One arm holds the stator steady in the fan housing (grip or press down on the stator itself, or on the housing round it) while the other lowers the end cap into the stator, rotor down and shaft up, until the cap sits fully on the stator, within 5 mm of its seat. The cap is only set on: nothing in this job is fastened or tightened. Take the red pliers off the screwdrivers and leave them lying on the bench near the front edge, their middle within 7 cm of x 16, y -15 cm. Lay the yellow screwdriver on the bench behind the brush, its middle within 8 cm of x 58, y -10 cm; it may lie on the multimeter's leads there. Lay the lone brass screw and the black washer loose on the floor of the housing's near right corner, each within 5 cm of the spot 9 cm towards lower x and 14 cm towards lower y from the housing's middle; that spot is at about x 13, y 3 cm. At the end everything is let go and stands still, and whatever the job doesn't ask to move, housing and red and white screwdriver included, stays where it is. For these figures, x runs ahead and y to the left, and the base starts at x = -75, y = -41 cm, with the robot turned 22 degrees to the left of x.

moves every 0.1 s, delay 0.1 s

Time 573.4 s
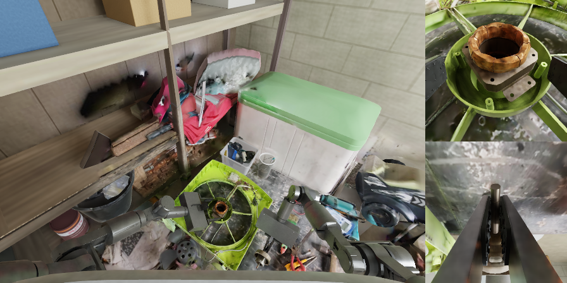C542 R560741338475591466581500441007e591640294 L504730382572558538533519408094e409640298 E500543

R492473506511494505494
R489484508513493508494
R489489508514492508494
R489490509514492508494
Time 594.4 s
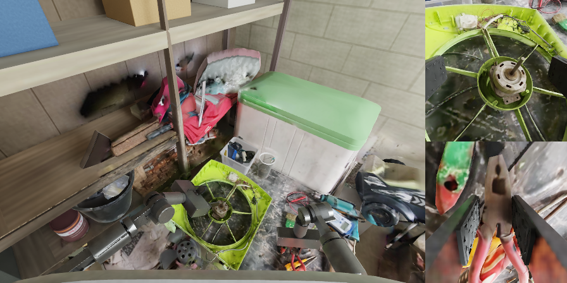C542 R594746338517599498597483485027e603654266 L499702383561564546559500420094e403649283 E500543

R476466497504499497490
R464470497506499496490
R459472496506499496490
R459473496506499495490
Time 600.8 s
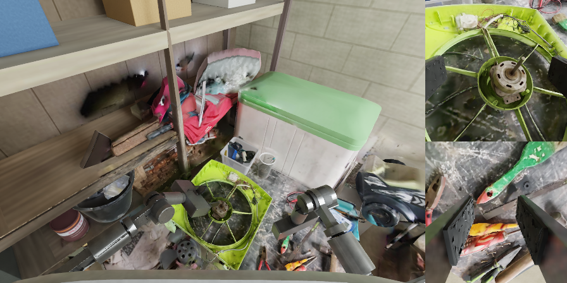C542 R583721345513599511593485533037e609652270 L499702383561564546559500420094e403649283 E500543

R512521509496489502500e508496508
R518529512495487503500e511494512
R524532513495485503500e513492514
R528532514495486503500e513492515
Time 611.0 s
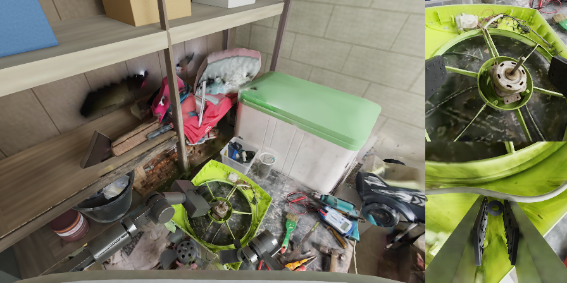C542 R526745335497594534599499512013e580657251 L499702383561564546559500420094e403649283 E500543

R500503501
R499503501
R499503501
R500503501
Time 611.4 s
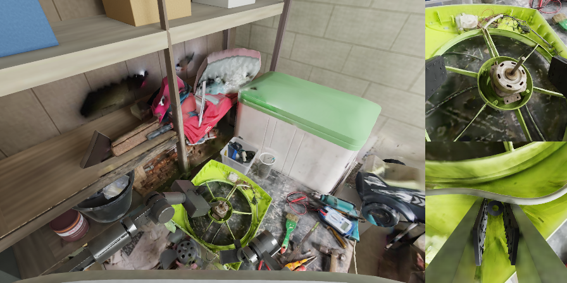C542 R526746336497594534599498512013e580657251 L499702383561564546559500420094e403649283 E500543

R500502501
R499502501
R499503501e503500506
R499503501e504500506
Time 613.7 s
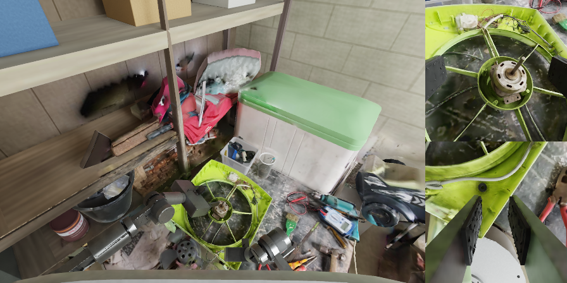C542 R531728329499595532600501500023e583658245 L499702383561564546559500420094e403649283 E500543

R529481487497517502500
R528480487497517502500
R528480487496517502500
R528480487496517503500
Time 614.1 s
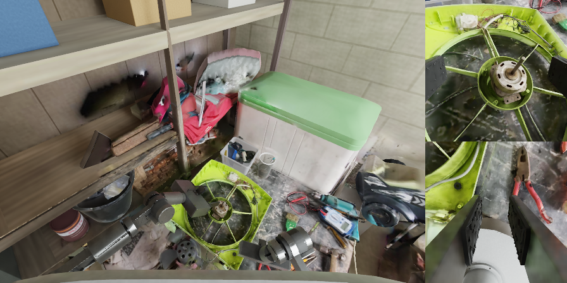C542 R545718322503597526595505469023e584658238 L499702383561564546559500420094e403649283 E500543

R528480487496517503500
R528480487496517502500
R527480487497518502500
R527480487497518503500
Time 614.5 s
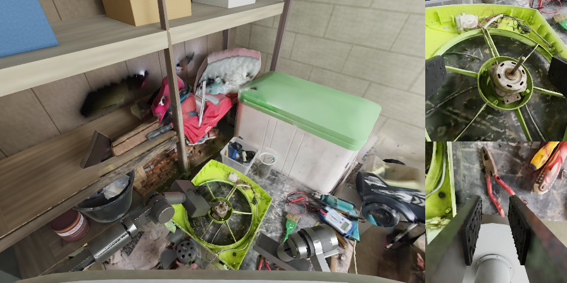C542 R557709317505598519583506445023e583658236 L499702383561564546559500420094e403649283 E500543

R515489493498509502500
R504498499
hold
hold
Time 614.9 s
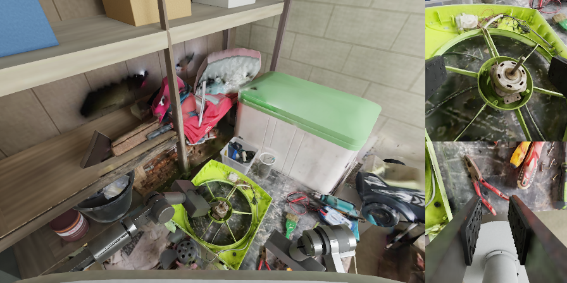C542 R563705314506599516575506434023e584658234 L499702383561564546559500420094e403649283 E500543

R507512499498506501500e501500496
R527542494495519503500e508500487
R550572483492533505500e516500476
R564585469491540506500e519498470
R563576462493538505500e518497472
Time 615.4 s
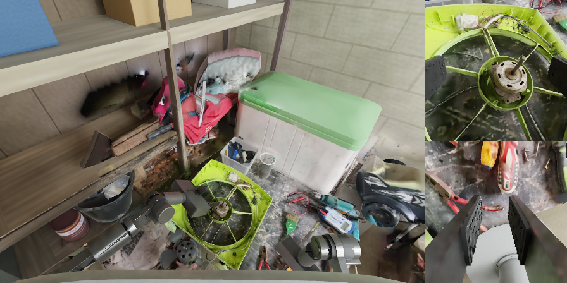C542 R578727309503600506546504412023e587657229 L499702383561564546560500420094e403649283 E500543

R544549470496526502500e513498481
R518519486498510500500e506499493
R503503498
hold
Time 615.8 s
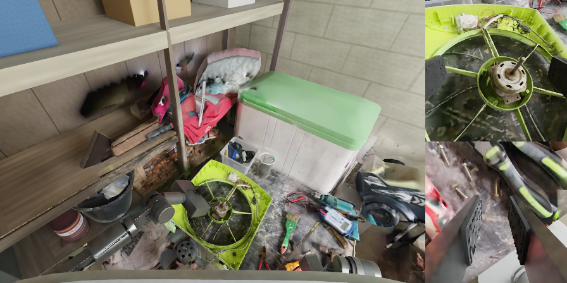C542 R593745299502600500517499401023e592657221 L499702383561564546559500420094e403649283 E500543

hold
hold
R500503500500500500490
R500505500500500500490
R499506499
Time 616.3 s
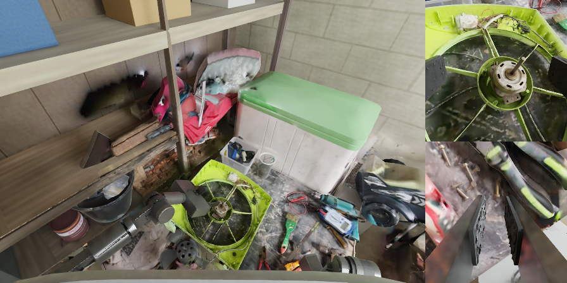C542 R593745299502600500517500401016e592657221 L499702383561564546559500420094e403649283 E500543

R499506500
R499506500
R499506500
R500505500
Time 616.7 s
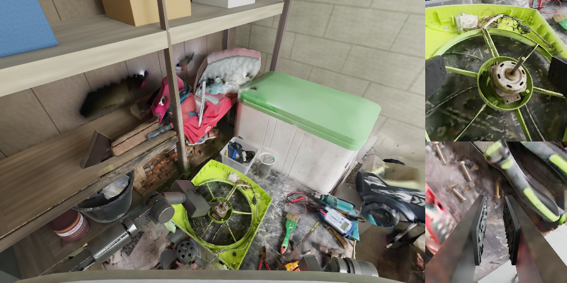C542 R593747299501600500517500401014e592657222 L499702383561564546559500420094e403649283 E500543

R500504500
R500504500
R500504500
R500503500
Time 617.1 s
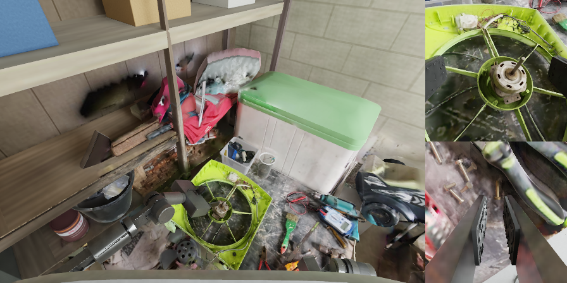C542 R593750299501600500517500401014e592657222 L499702383561564546559500420094e403649283 E500543

R500503500
R500502500
R500502500
R500503500
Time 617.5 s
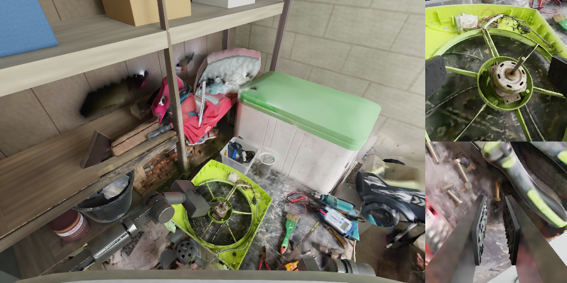C542 R593751299501600500517500401014e592657222 L499702383561564546559500420094e403649283 E500543

R500503500
R500503500
R500503500
R500504500
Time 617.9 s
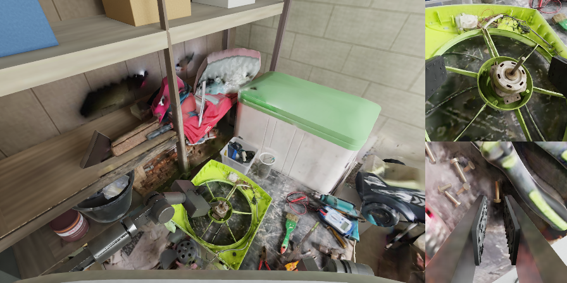C542 R593752299501600500517500401014e592657222 L499702383561564546559500420094e403649283 E500543

R500504500
R500502500
hold
hold
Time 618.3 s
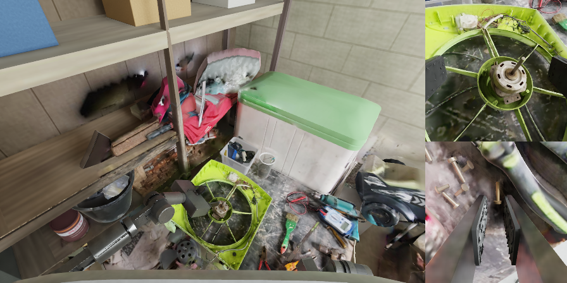C542 R593753299501600500517500401014e592657222 L499702383561564546559500420094e403649283 E500543

hold
hold
R500500500500500500486
R500500500500500500486
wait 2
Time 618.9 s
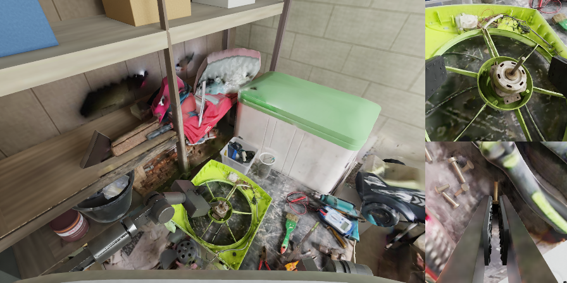C542 R593753299501600500517500401005e592657222 L499702383561564546559500420094e403649283 E500543

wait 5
R500491500
R499482501
R490473505501494499496
R480466510502489498496
R473469513503485498496
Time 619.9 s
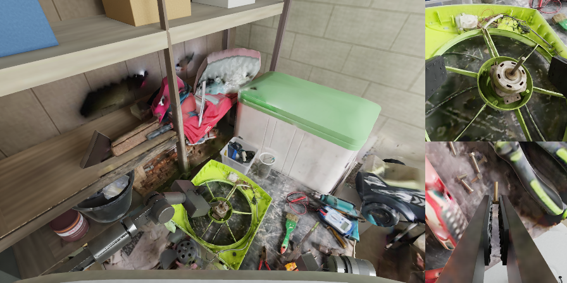C542 R590744301502600501522501402005e591657222 L499702383561564546560500420094e403649283 E500543

R470474515504483498496
R469476515504483497496
R469477516503483497496
R468476516503483497496
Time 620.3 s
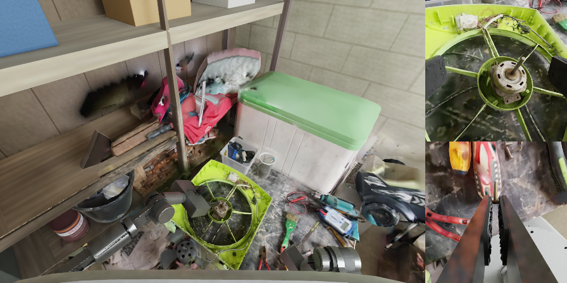C542 R577732307505600507546504411005e587657225 L499702383561564546560500420094e403649283 E500543

R468475516504483497496
R469476516504483498496
R469476517503483498496
R469476516503483497496
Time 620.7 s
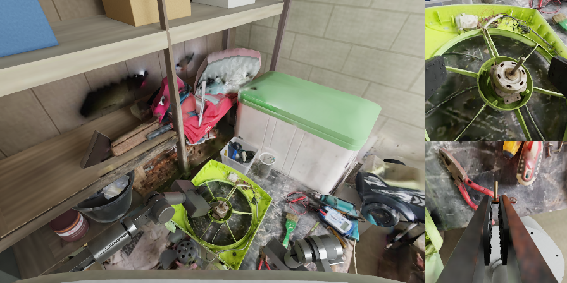C542 R563722314506599514568506427005e584657231 L499702383561564546559500420094e403649283 E500543

R468475517504484497496
R482486510503491498496
R496497503
hold
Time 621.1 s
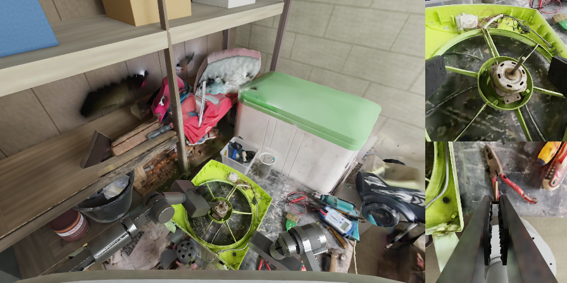C542 R552714319507598520580506441005e580657237 L499702383561564546559500420094e403649283 E500543

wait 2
R492505504500496500496e499500503
R470517514502486499496e496500510
R448530522505475497496e492499517
R436539523507468495496e491498522
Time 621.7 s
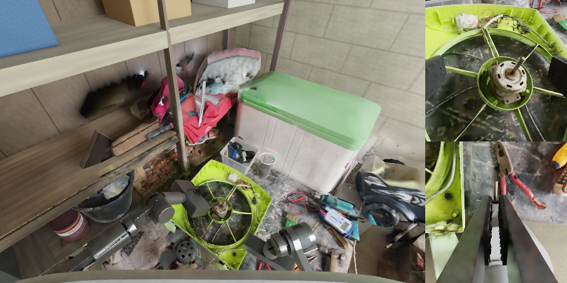C542 R545720323506597522589505454005e579657240 L499702383561564546559500420094e403649283 E500543

R439541520507467494496e491498524
R454535515506472495496e493497520
R473521509505483497496e496498512
R490507504502494499496e498499505
